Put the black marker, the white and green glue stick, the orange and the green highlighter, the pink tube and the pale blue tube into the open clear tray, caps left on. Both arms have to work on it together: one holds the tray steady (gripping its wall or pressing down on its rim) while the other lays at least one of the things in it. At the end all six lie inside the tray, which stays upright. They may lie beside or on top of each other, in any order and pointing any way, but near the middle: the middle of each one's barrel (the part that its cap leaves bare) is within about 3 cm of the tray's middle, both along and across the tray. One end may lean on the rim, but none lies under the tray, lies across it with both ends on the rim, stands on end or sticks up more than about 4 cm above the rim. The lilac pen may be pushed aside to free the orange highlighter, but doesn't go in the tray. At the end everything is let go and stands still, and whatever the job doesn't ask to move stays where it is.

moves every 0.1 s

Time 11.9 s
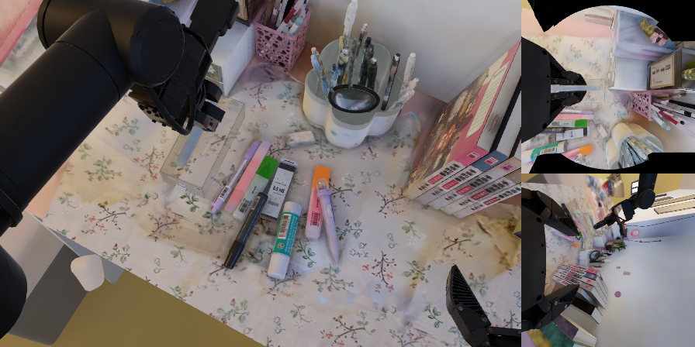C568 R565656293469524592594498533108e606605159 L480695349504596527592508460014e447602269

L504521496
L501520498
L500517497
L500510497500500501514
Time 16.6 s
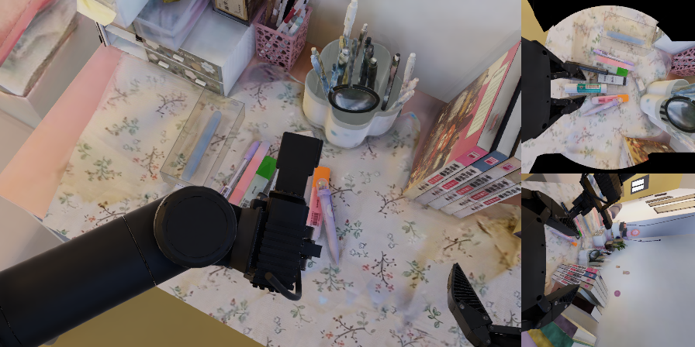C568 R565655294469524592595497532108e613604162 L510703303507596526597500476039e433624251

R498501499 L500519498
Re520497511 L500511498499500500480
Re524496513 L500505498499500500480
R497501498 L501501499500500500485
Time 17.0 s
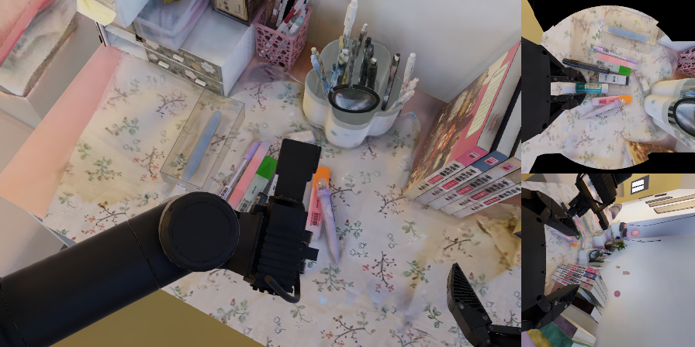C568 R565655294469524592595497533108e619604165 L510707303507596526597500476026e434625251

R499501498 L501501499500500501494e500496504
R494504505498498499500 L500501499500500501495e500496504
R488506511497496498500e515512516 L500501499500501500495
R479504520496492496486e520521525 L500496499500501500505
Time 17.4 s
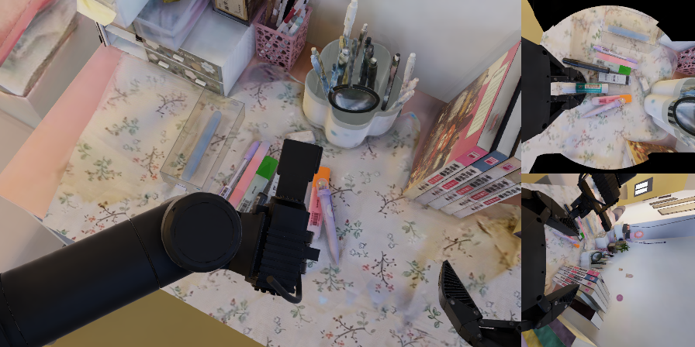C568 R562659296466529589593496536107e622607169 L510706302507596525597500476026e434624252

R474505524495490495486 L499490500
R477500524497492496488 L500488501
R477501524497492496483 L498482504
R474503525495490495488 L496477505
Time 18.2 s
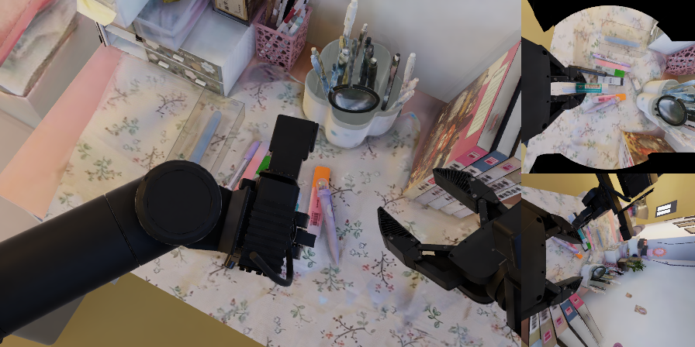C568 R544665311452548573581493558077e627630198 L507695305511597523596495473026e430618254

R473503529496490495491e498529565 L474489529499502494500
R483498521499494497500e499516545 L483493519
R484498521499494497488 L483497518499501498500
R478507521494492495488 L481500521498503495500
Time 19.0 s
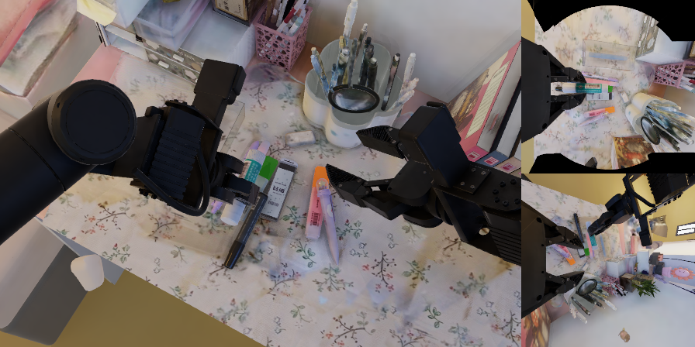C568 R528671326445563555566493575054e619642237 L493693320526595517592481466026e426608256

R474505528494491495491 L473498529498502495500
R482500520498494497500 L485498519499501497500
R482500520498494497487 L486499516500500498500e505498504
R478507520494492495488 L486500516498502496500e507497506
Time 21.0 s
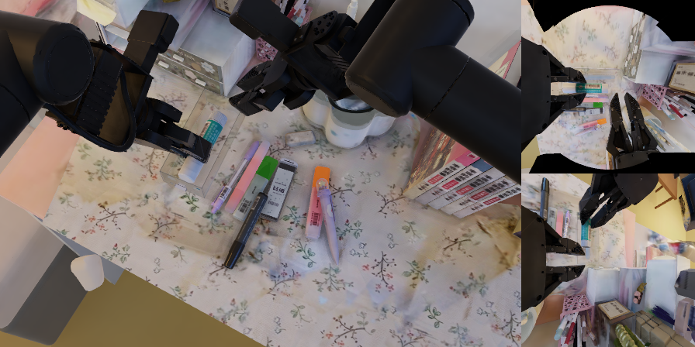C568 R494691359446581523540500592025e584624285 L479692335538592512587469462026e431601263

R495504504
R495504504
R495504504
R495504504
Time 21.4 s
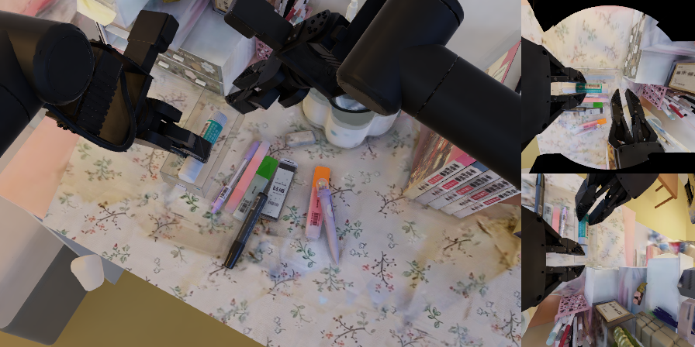C568 R492692360446581523540500592025e581624286 L479692335538592512587469462026e431601263

R495504503
R495504503
R497502502
hold
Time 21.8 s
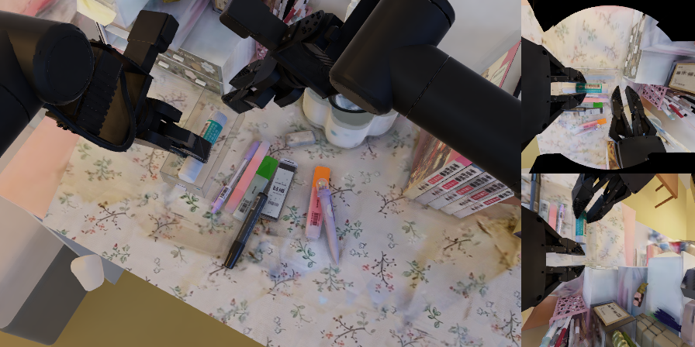C568 R491694361446581523540500592025e579624286 L479692335538592512587469462026e431601263

hold
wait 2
R499506499500500500493
R499511499500499500493
R500514497499499500495
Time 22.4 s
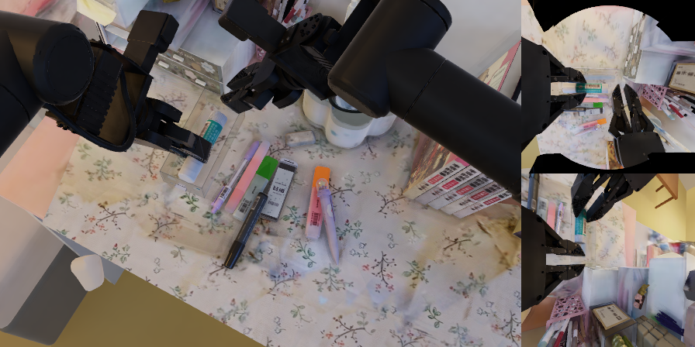C568 R490696361446581523539500592020e579624286 L479692335538592512587469462026e431601263

R501509498
R500507499
R500507499
R500509498
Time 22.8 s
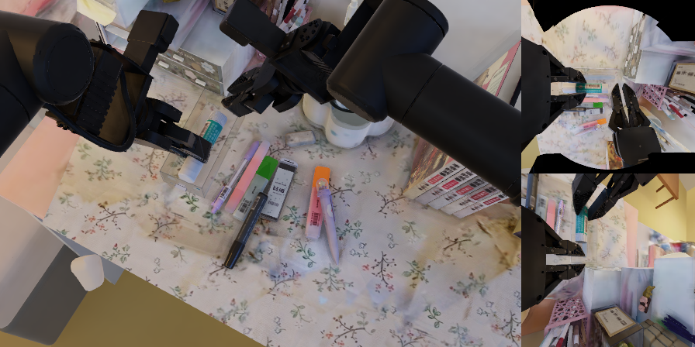C568 R490698361446581523539500592019e578625285 L479692335538592512587469462026e431601263

R501509498
R500509499
R500506499500500500481
R500503498500500500481
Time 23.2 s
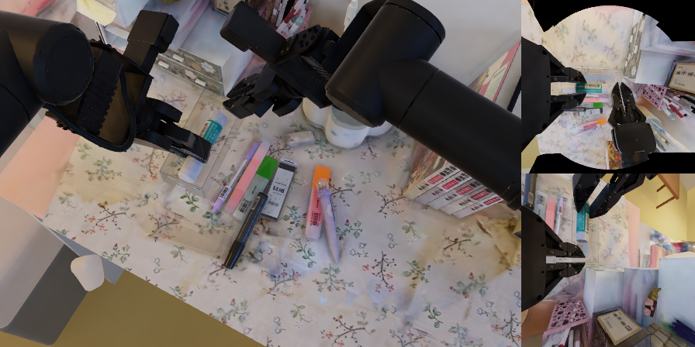C568 R490701361445581523539500592007e577625285 L479692335538592512587469462026e431601263

R501502499500500500488
Re502496503
Re502496503
R503501501
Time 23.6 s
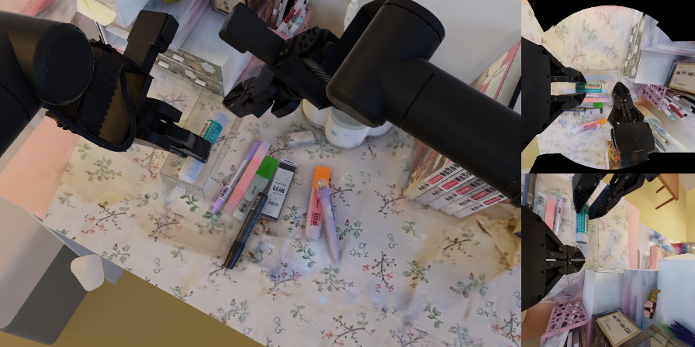C568 R490701361445580523538500592003e578625286 L479692335538592512587469462026e431602263

R503501501
R503501500
R502501500
R502501500
R502501500
R502501500
R502501500
R502501500
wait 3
L501503503
L502507506
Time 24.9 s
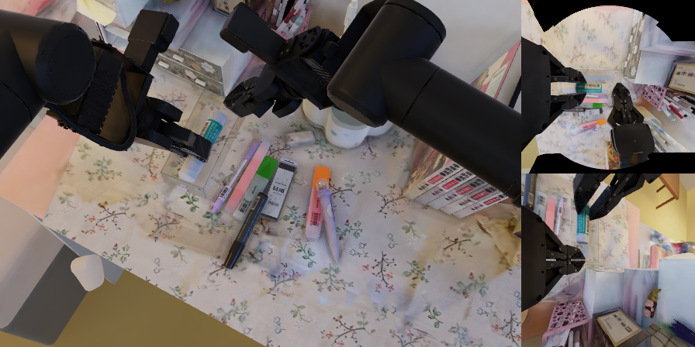C568 R490701361445581523539500592003e578624286 L480693336538592512587469462026e432602263

L503511506500499500500
L503515505
L501515502
L500513499
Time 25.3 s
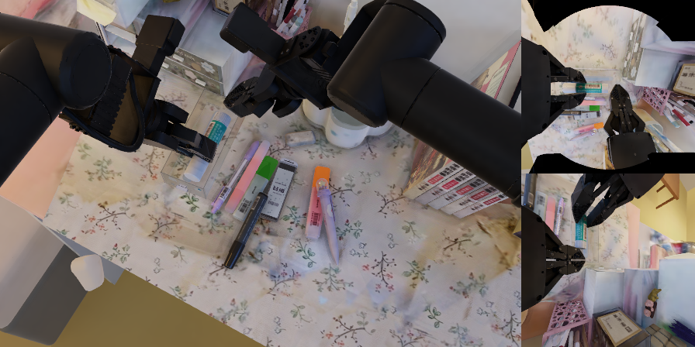C568 R490701361445581523539500592003e578624286 L480698337538592512587469463026e436603264

L499507499500500501514
L500502499500500500505
hold
L500500500
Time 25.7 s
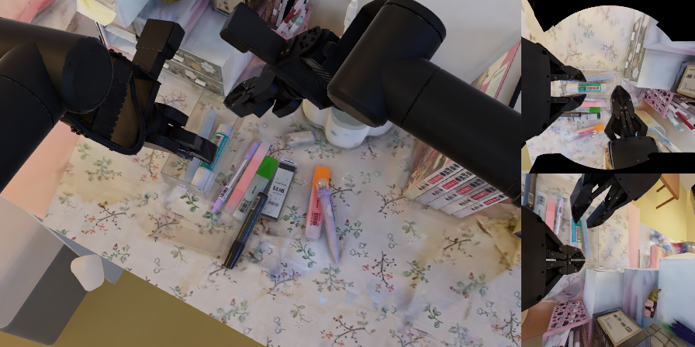C568 R490701361445581523539500592003e578624286 L480699337537592512588469463031e436604264

L501493500
L501486500
Re501495503 L499481502
Re501495504 L499480503
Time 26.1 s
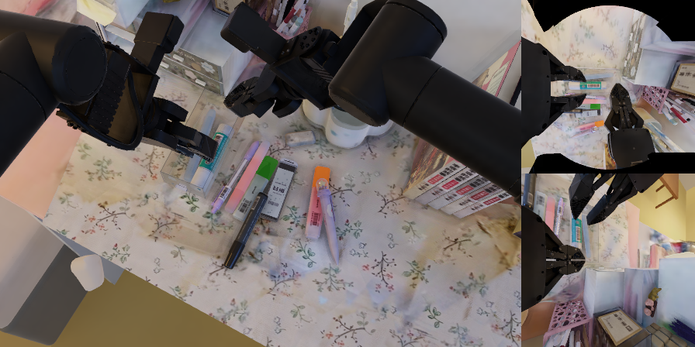C568 R490701361445580523539500592003e578624286 L481695337538592512587469463031e435602264

R500501500500500499520 L499487502
R500500500500500499520 L499494502
R498499500500500500516
R496497501501499501506
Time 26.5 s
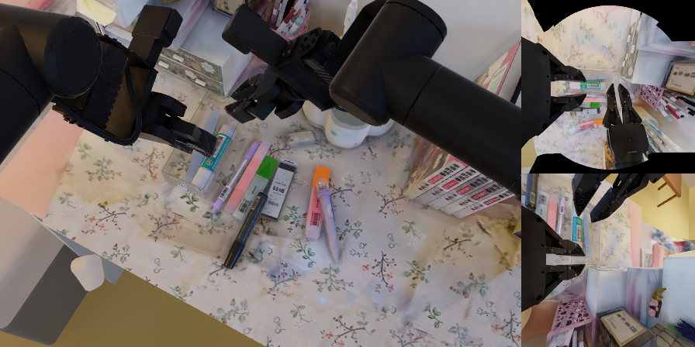C568 R491702361447581523540500592020e579623286 L481693337538592512587469463031e434601264

R496489501
R496481500
R498469500
R500461499
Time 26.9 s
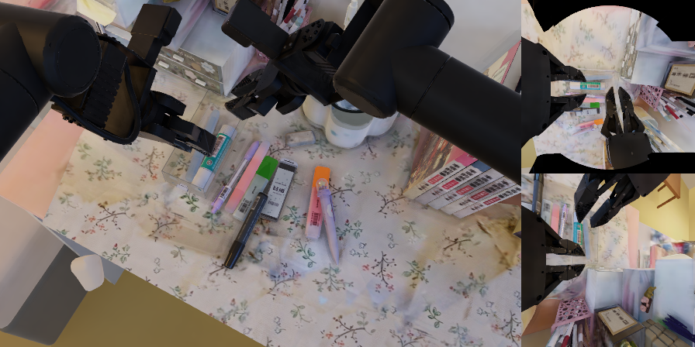C568 R492695359447582522539500592021e582622287 L480692337538592512587469463031e434601264

R508463493
R513468487
R515475485
R516478483
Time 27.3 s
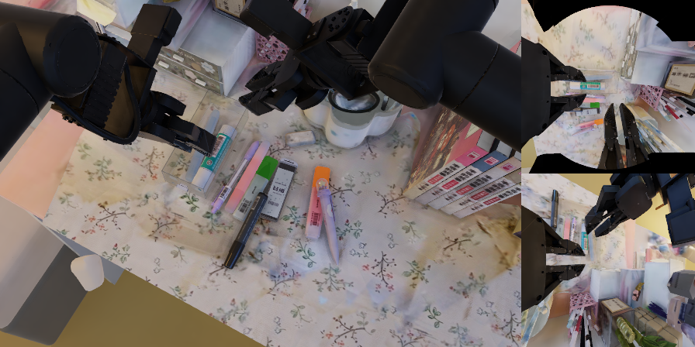C568 R498684354447581523539500592021e592621286 L480692337538592512587469463031e434601264

R518479480
R521480479
R521482479503504503500
R521484479506508505500
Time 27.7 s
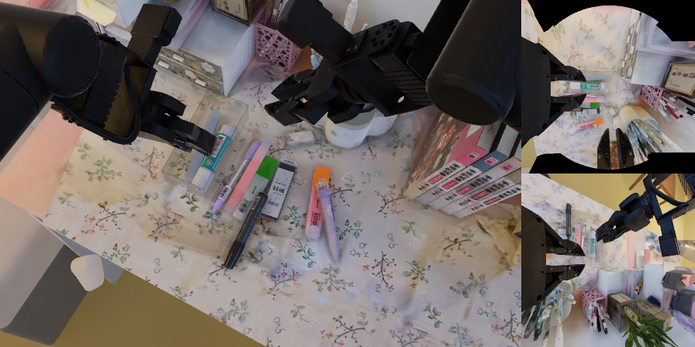C568 R508677346446579528543498590021e604623280 L480692337538592512587469463031e433601264

R516489480505506505500
R517491479505506506500 L503501495501500502500
R520489477506508507500 L505501489501500503500
R519491477505508506500 L507502487500501502500
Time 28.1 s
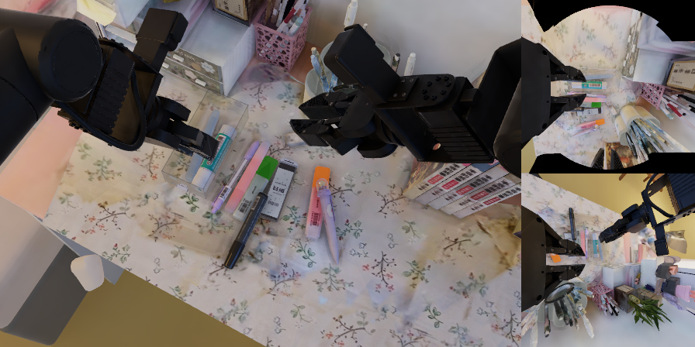C568 R517673338444573540553494584021e616629267 L481692335535593513588472462031e431602262

R520492477505508506500 L508504482501501503500
R521490476506509506500 L512504476503500505500
R523492475506509506500 L514505473503501505500
R522492474506508506500e530493455 L516505470503501505500
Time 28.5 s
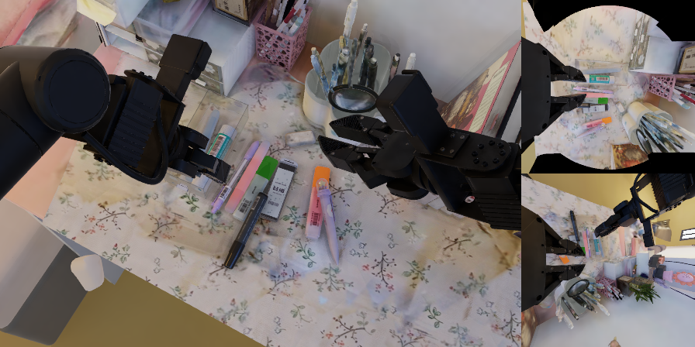C568 R526669330445564554564492576021e627631250 L485694326527595517590482461031e427607258

R524493473506508505500 L516505467503501507500
R523493473505508505500 L516506465502502507500
R523493473505509506500 L516505469502502506500
R524493473506509506500 L514505471503501505500
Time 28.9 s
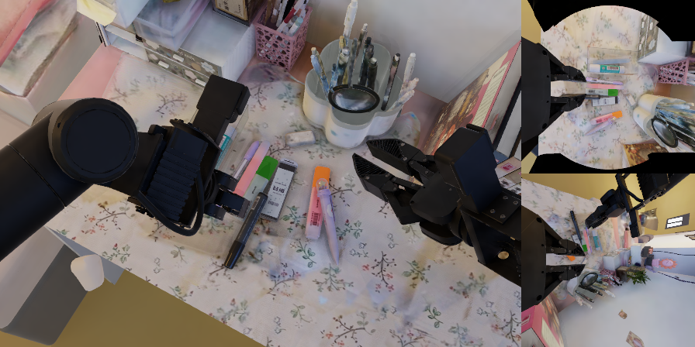C568 R536665321448553567575490566021e638625232 L490695315517596521591493459031e424612253

R523496472505508505500 L513505472502501505500
R524496472504508505500 L510505477501501504500
R525494472504509506500 L508503483501500503500e502512493
R524495472504509505500 L506503486e502512493
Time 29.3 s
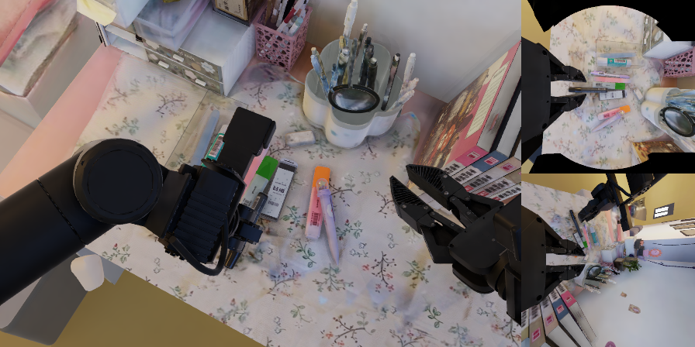C568 R546662312453543577583491556021e644615213 L494696307511597524591500458031e424616250

R524495472504509506500 L505502492
R525494473505510506500 L502501497
R524496474504509505500
R514500484501505503500
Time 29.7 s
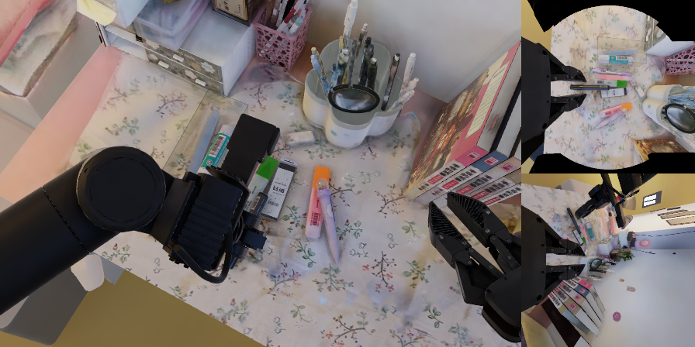C568 R555659302460535585589493545021e643606197 L495696305511597523591499458031e424617249

R512499487502505503500
R514493489504506504500
R514497486502505504500
R511497489503504503500
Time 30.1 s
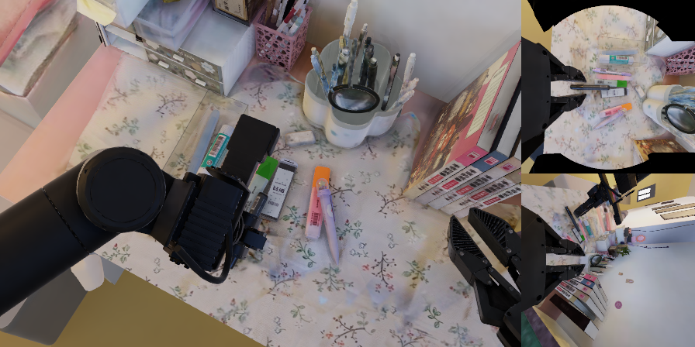C568 R560657298464529589592495539021e642602190 L495696305511597523591499459031e424617249

R509497491502504502500
R506498495501503501500e499496496
R504497497501502502500e500496498
R504496496502501502500
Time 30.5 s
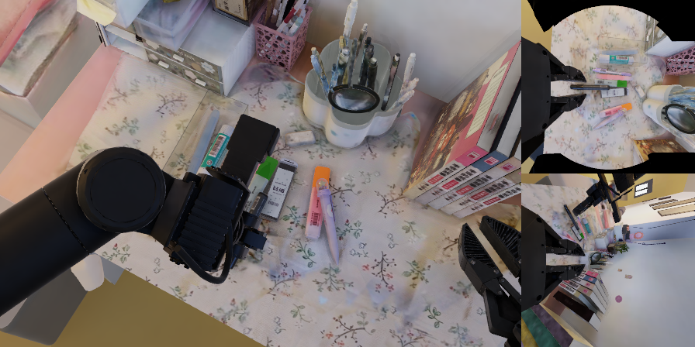C568 R563657295467527590593496536021e641600188 L495696305511597523591499459031e424617249

R505497495502502501500
R505498496
R505497496501502502500
R504496497502502502500
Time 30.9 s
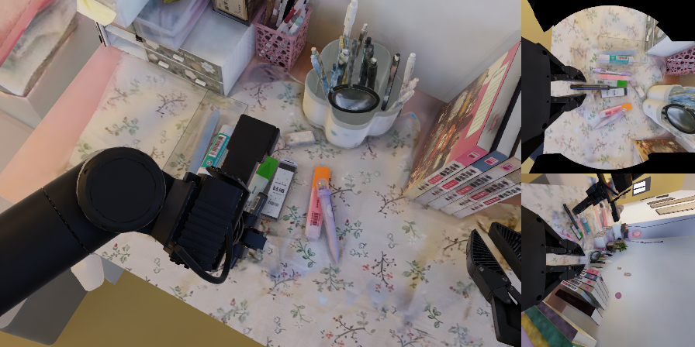C568 R565656293468525591594497533021e640599186 L495696305511597523591499459031e424617249

R502498499
R500498501
R500497502
R500497501
R500497501
R500497501
R500497502
R500497502
R500497501
R500498501
R500498501
R500497501
R500498501
R500498501
R500497501 L501506504501501501500
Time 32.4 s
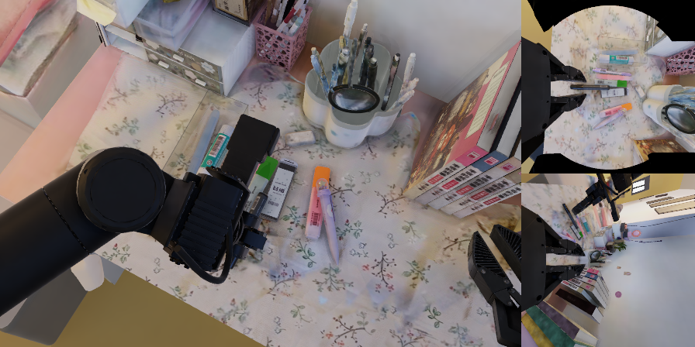C568 R565656293469525592594497533021e640599185 L495697306511597524591500459031e424618249

R500498501 L502511508
R500498501 L504518506
R500498501 L502522504
R500498501 L501521501
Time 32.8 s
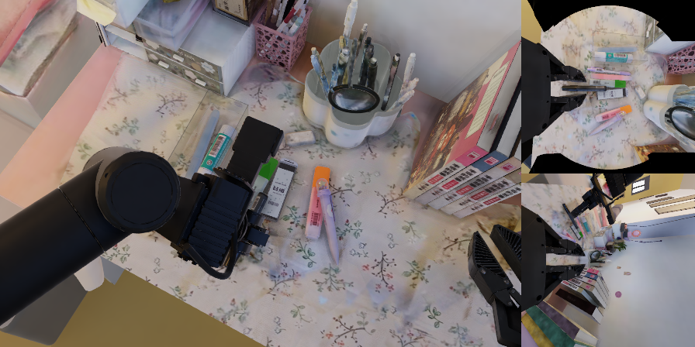C568 R565656293469525592594497533021e640599185 L495703308511596524591501458031e427619250

R500498501 L500518499
R499498501 L501510499499501500480
L501504499499501500480
L500501501500500500485
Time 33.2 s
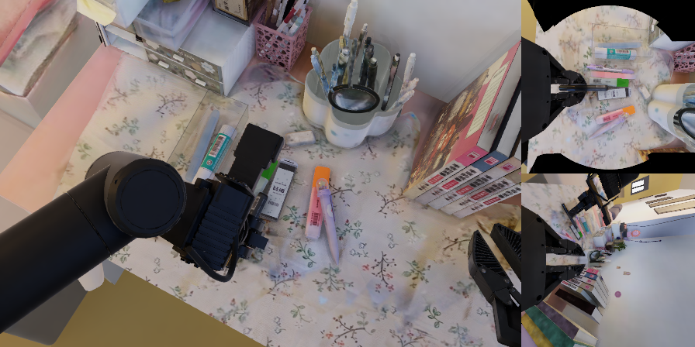C568 R565656293469524592594498533021e640599185 L496707308511597523590500457017e428621250

L500500501500500500494
L500500501500500500494
L500500501500500500494
L500492501500500500504
L500484501
L497470508
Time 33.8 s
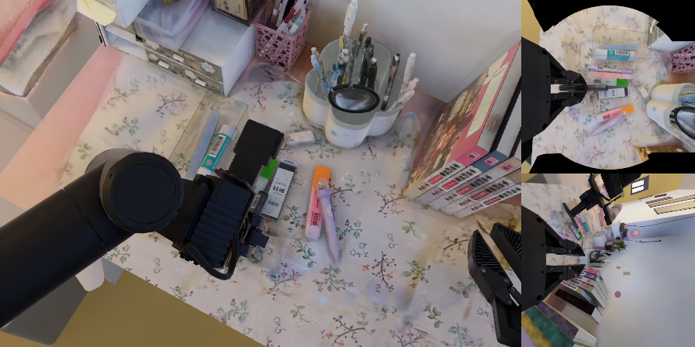C568 R565656293469524592594498533021e639599185 L496703308511597522591499458016e428619251

L494461513502500501500
L488471526504500505500e504489510
L484487532504501507500e511493512
L484495533504500507500
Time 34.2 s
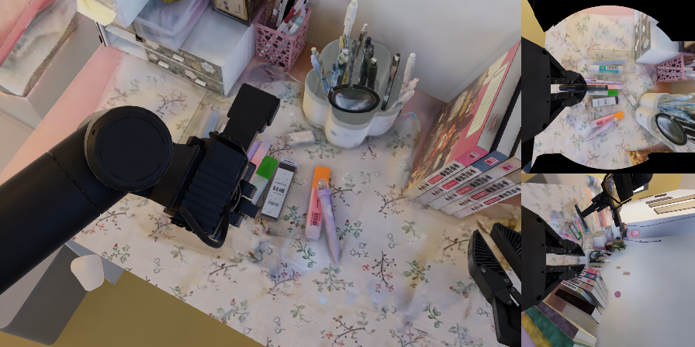C568 R565656293469524592594498533021e639599185 L490694317504596526590508457016e429615255

L483496534504499507500
L484498534504500507500
L484499533504500507500
L490499520502500505500
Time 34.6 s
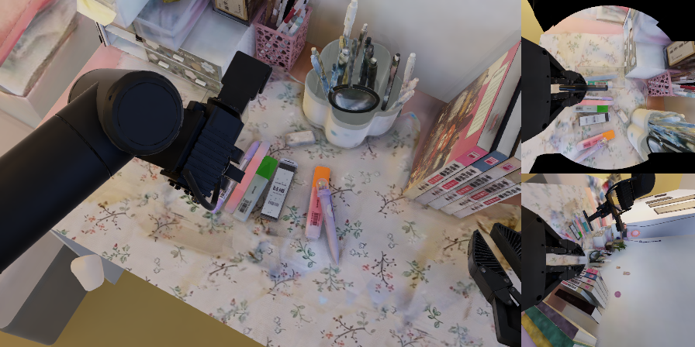C568 R565656293469524592594498533021e639599185 L484694330495595531589518459016e434612260

L491499517502500504500
L490500519502500504500
L490498519502500504500
L493498515501500504500
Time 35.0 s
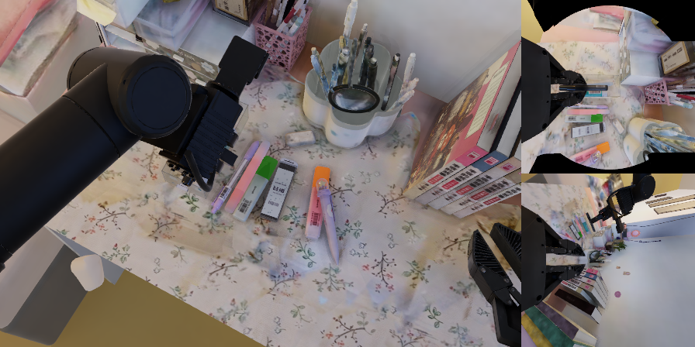C568 R565656293469524592594498533021e639599185 L480694336490594533588524459016e438609263

L494499512501500503500
L496499508
L496499507501500502500
L497499507
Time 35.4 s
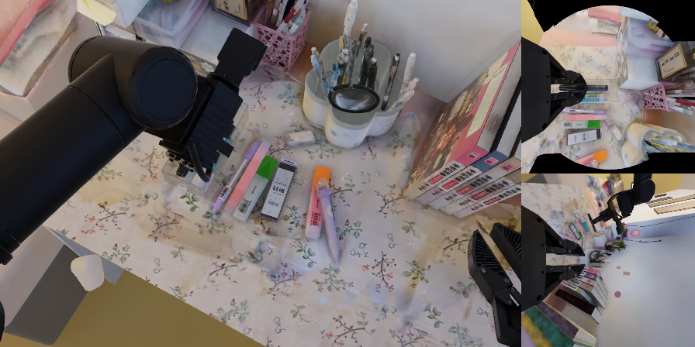C568 R565656293469524592594498533021e639599185 L478694340487593534588527460016e440608265

L497499507
L495499507501500502500
L496499507
L497499506
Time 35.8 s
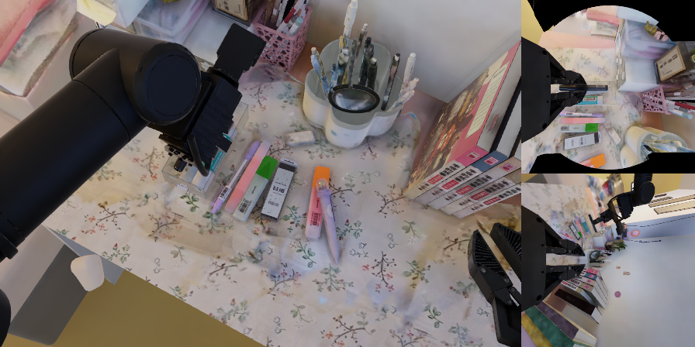C568 R565656293469524592594498533021e639599185 L477694342486593535587528460016e441607265

L498499504
L499499502
hold
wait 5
L500505501
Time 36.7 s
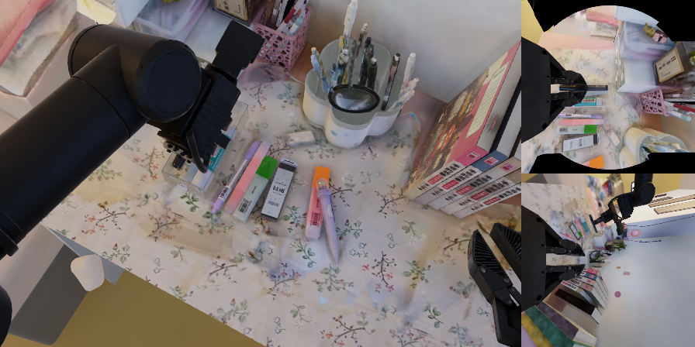C568 R565656293469524592594498533021e639599185 L477694343486593535587529460016e442607266

L500511501
L500515500
L500517498
L500511498500500501514
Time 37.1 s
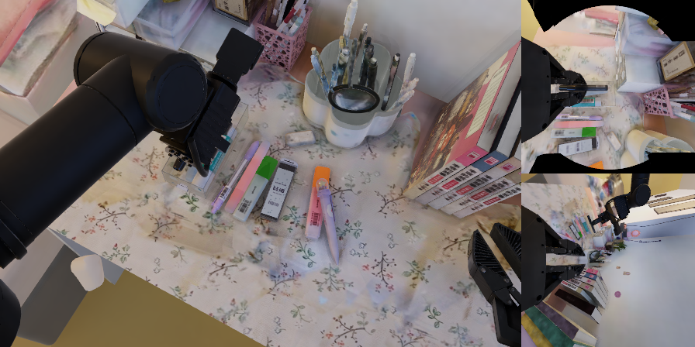C568 R565656293469524592594498533021e639599185 L476699343485592536587529460017e443608266

L501504498500500500507
L501501499
L501502499
L501494499
